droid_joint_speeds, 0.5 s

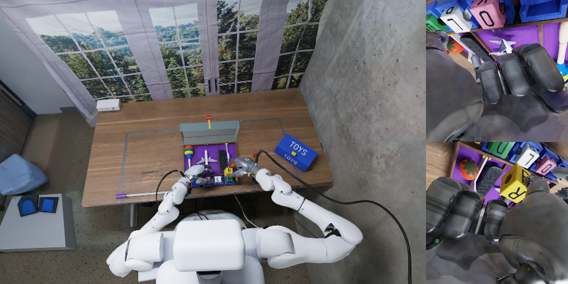R joints -74 -76 -8 -142 4 -27 12, 415 -104 137, -9 46 -88, -99 2 11, 35, tips -46 -145 242, -43 -188 242, -15 -141 140, 8 -146 132, 23 -149 128. L joints 68 35 33 -133 34 32 -15, 406 -1 91, 2 -56 -83, 99 15 -8, 46, tips -66 133 234, -65 187 233, -27 144 136, -6 144 133, 13 147 129. Camera -112 -8 1353, 51 0 -86, 0 -100 0

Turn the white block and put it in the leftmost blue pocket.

[0.14, -0.04, -0.23, -0.14, -0.72, -0.17, 0.34, 1.00, 0.000, 0.000, 0.000, 0.000, 0.000, 0.000, 0.000, 0.000, 0.000, 0.000, 0.000, 0.000, 0.000, 0.000, 0.000, -0.28, 0.00, 0.46, 0.20, 0.41, 0.16, -0.04, 0.48, 0.000, 0.000, 0.000, 0.000, 0.000, 0.000, 0.000, 0.000, 0.000, 0.000, 0.000, 0.000, 0.000, 0.000, 0.000]
